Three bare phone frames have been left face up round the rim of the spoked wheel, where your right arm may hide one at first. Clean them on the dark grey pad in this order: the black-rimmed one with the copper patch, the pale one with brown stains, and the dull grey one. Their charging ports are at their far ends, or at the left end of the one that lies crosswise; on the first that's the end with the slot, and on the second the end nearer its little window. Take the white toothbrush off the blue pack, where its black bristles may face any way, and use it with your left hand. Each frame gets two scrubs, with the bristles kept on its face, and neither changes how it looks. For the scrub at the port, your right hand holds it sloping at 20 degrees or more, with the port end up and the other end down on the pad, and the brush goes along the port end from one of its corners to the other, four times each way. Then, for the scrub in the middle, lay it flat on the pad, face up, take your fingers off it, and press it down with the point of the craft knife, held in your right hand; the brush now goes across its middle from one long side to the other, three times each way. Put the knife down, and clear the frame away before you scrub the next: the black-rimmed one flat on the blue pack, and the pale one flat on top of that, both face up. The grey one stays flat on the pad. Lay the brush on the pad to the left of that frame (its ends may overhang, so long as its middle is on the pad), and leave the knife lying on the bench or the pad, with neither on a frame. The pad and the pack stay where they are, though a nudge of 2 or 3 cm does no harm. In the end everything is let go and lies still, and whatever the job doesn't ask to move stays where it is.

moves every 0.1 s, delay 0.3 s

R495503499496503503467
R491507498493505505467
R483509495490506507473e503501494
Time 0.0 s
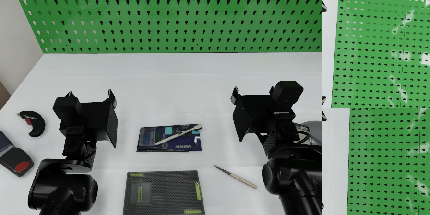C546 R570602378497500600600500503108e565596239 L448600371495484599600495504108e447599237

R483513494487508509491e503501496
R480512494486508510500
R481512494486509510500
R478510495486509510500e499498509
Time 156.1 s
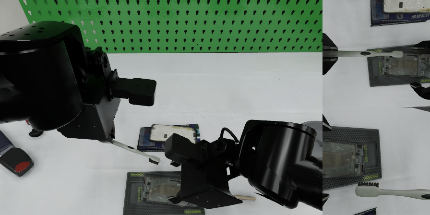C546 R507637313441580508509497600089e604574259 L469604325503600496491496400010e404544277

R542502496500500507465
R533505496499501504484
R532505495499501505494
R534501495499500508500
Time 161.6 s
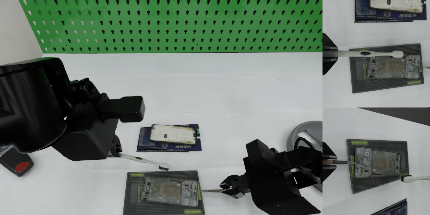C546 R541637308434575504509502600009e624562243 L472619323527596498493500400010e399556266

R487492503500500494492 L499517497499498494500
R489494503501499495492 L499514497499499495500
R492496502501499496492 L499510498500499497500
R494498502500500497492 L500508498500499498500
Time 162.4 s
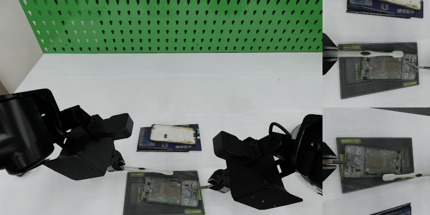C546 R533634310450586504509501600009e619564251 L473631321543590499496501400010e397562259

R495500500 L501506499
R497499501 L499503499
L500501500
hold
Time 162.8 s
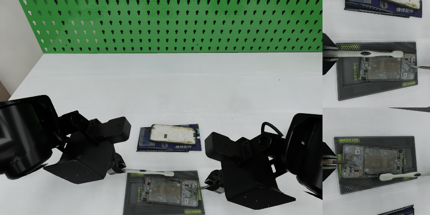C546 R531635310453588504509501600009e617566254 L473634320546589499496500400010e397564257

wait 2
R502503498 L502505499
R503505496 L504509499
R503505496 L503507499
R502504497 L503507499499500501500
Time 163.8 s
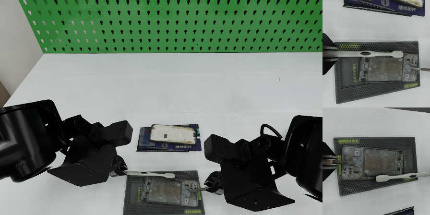C546 R531636309453588504509501600009e617566253 L474637320546589498496500400010e398565258

R499503499 L500506499
R499502499 L500505499
R500502499 L500504499
R500503499 L500504499
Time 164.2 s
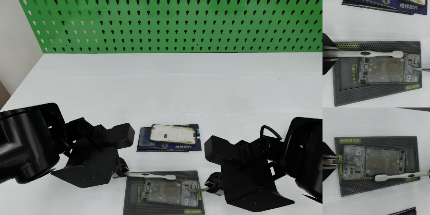C546 R532637309454588504509500600009e617566253 L475639320546589498497500400010e399566258

R500503499 L500503499
R500502499 L500502499
R499502499 L500501498
R499502499 L500501498
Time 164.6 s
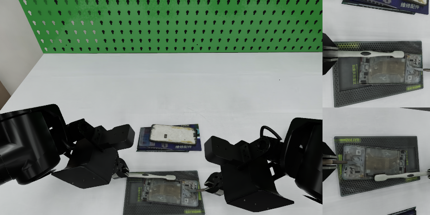C546 R532637309453588504509500600009e617566253 L475640321546589498497500400010e400567258

R499502499
R500501498
hold
hold
L499501492
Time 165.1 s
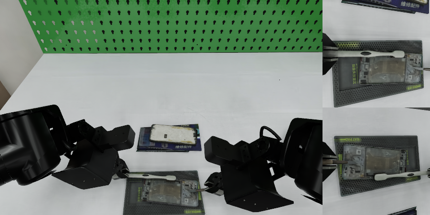C546 R532637309453588504509500600009e617566253 L475641320546589498496500400010e399567258

R499501499 L498501484500500501500
L497501472
L497500464
L498500472
L498499479499500501500
L498498482
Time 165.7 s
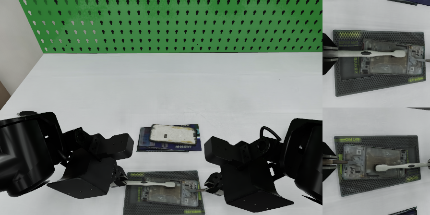C546 R532638309453588504509500600009e617566253 L474641313545589499497500400010e396566254

R499501499 L501498496
R499501499 L502498512
R499502499 L503498530501500501500
R499502499 L504498538
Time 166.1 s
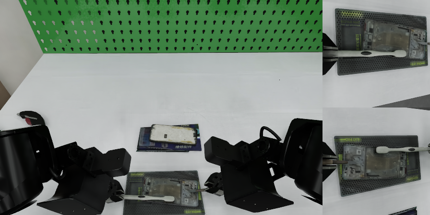C546 R532638309453588504509500600009e617566253 L473641305544590498497499400010e393564251

L505497531
L503498524
L503499522
L501499507
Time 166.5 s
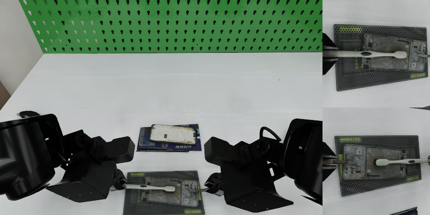C546 R532638309454588504509500600009e617566253 L474641314543590498497499400010e397566255

R499501499 L499499491501500501500
R499501499 L498500473
R499501499 L497500464
R499501499 L498500471
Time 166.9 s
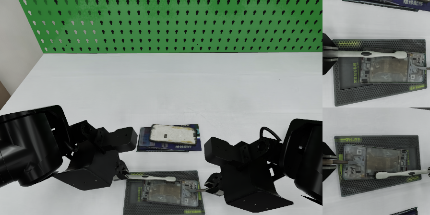C546 R532638309454588504509500600009e617566253 L475641319543591499497500400010e399566258

R499501499 L498499479499500501500
R499501499 L498498482
R499501499 L500497496
R499502499 L502498512
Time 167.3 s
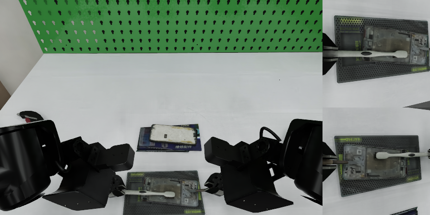C546 R532638309454588504509500600009e617566253 L474641308541591499497500400010e395565252

R499502499 L504498529
R498501499 L505498538501500501500
R498501499 L503498531
L503497524e512506510
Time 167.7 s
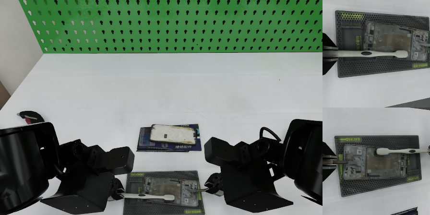C546 R532638309454588504509500600009e617566253 L474641307541591498497499400010e395565252

L503499521e512506509
L502499506
L499499491
L497499474500500501500
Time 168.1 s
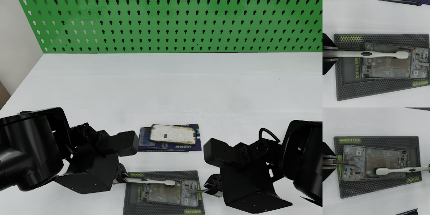C546 R532639309453588504509501600009e616567253 L474641318539592498496499400010e399567257

L497500466
L499499472
R500501500 L499499478
L498498481
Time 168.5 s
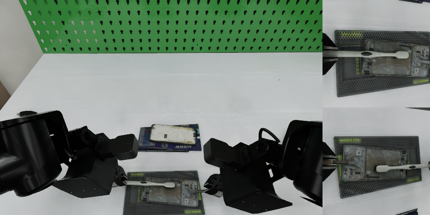C546 R532639309453588504509501600009e616567253 L474641313539592499497500400010e398567255

L500498496500500501500
L501498513
L504497525
L503498526
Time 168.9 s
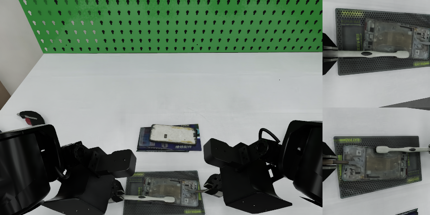C546 R532639309453588504509501600009e616567253 L473641305538592498497499400010e395566251

L503498523
L502498519
L502498515
R500501500 L502498512
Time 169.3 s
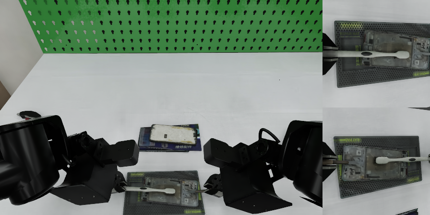C546 R532639309453588504509501600009e616567253 L474641312538593498497499400010e397567255

L502499511
L502499510
L501499510500500501500
L501499509
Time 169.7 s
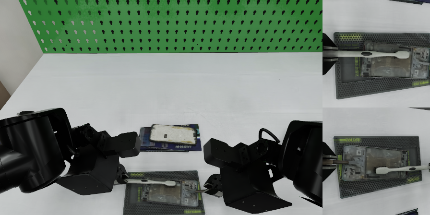C546 R532639309453588504509501600009e616567253 L475641317538593498497499400010e400567258

L501498509
L501498505
L501498503
L501499502
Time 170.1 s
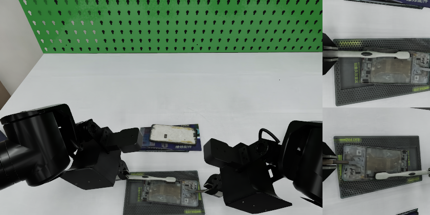C546 R532639309453588504509501600009e616567253 L475641320537593498497499400010e401567260

L501499502
L501499501
hold
hold
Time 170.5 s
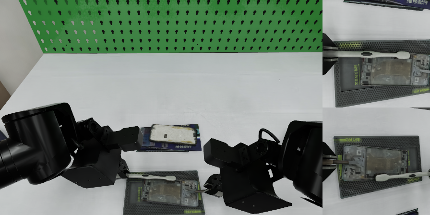C546 R532639309453588504509500600009e616567253 L475641320537593498497499400010e402567260

R504493500500501503492 L500489498501496500500
R509487500501500506492 L500479494501491499500
R521494500501500511492 L501483490501486498500
R529505499501500514492 L500493487501483499500
R536514497500501513492 L500501483500482499500
R534514497500501513492 L501502483500482498500
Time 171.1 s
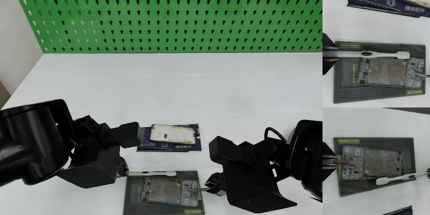C546 R532636309447584504508500600009e619565250 L475636320537593503506501400010e400567258

R529515498500501512492 L501504483500481498500
R525516498500501510492 L502504482500481498500
R515517498500501507492 L502504482500481498500
R508517500500501504492 L502504482500481498500
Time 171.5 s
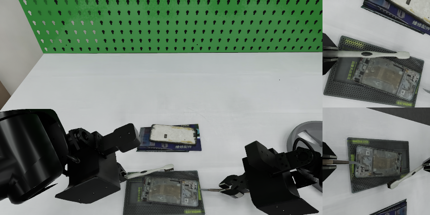C546 R543639309430572506508499600009e624563242 L475636315536592514531502405010e400572251

R502509500 L501504482500481498500
R500502500 L502504481499481497500
R499498501 L502505481499481497500
R500498501 L501505482500481497500
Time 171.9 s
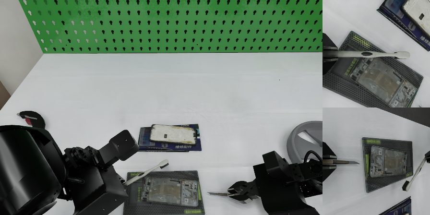C546 R549646308425566507509500600009e623565240 L475637310532591525556504417010e406583240

R500498501 L501505482500481498500
R500498501 L500505482499481498500e516509472
R500498501 L495504485500480499500
L495505485500480499500
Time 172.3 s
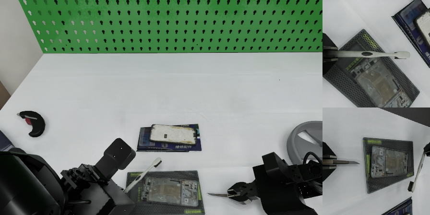C546 R549646308425565507509500600009e623566240 L475638304527590534575502434010e417593226

L500507484499484498500
L501509487499488498500
L500508491499491499500e502498485
L500508493499494499500e492496493
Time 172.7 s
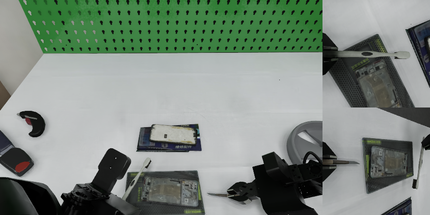C546 R548646308424565506509500600009e623566240 L475639299518589541590502456010e425596214

L495510496499496501500
L497510495499498501500
L500509495500498500500
L500509495500497500500e487495497
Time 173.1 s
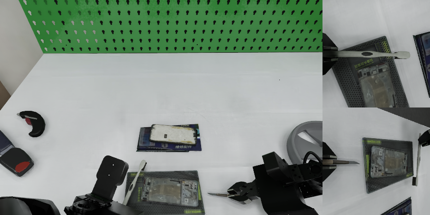C546 R549646308424565506509500600009e623566240 L475641297515589543594500467010e428596209

R500500500500500500526 L500507495499499500519e489496500
R500500500500500500526 L497505497499500501519
R500500500500500500521 L499501499500500501515
R500500500500500500507
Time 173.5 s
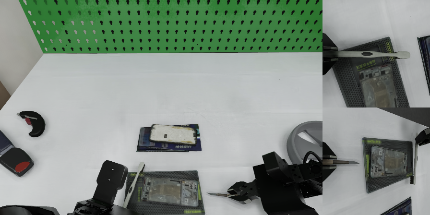C546 R549646308424565506509500600010e623566240 L475644296514589544595500470011e426595207

hold
hold
hold
hold
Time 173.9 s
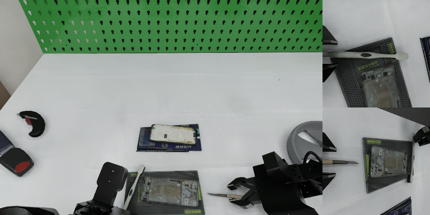C546 R549646308424565507509500600033e623565240 L475645295513589543595500470027e425595207

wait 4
R502485500 L499489500
R503470500 L498477500501500499500
R510458500 L494469503508500497500e477489493
R516455499 L489468504514499496500e458478484
R517462499 L486474499515500496500
R515470500 L489477495514501495500
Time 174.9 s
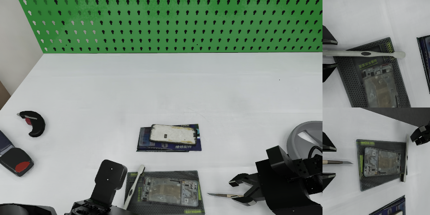C546 R549638308424565506509500600033e626561239 L475639295515588545595500470028e424594206

R509485499 L491484494511501497500
R505495500 L493489495507501498500
L496493496504501498500
L495493499504500499500
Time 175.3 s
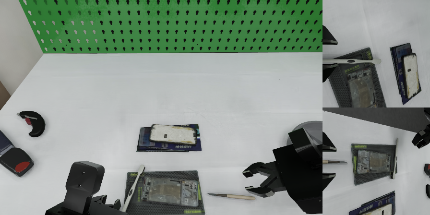C546 R554624308424565506509500600033e632552237 L470627297519575563596500471028e410585198

L497496500
L497496500503500499500
L497494500504500499500
L496494499504500499500
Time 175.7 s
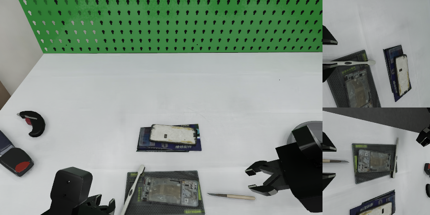C546 R554623308425565507509500600033e632550237 L469624296521570568595500470028e405580194

L498495499503501499500
L498498499
hold
hold
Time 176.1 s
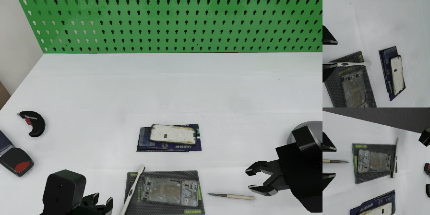C546 R554623308425565507509500600033e632550237 L468622296522566571595500470028e404578192

hold
hold
hold
hold
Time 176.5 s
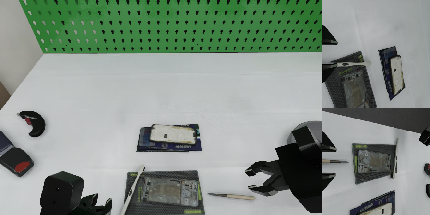C546 R554623308425565507509500600033e632550237 L467622295523566572595500470028e403577191

hold
hold
hold
hold
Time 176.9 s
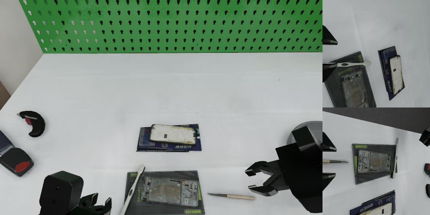C546 R554623308425565507509500600033e632550237 L467622296523566572595500470028e403577191

hold
hold
hold
hold
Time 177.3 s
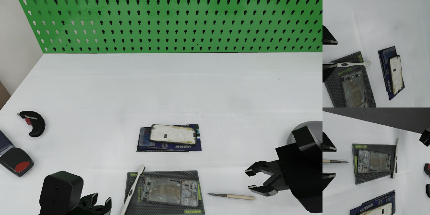C546 R554623308424565507509500600033e632550237 L467622296523566572595500470028e403577191

done
